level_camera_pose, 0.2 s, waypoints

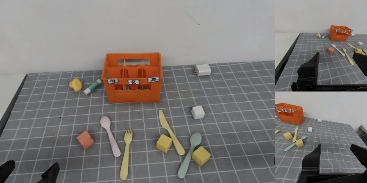R 328 416 169, -2 46 89, 99 -12 8, 91. L -243 414 160, 15 35 92, 99 -10 -12, 100. Camera 568, -3 74 67, 100 4 0
R582604292498546589599488508091 L439603290515535592599490488100

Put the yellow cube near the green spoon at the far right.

R574602296486564575597492524078
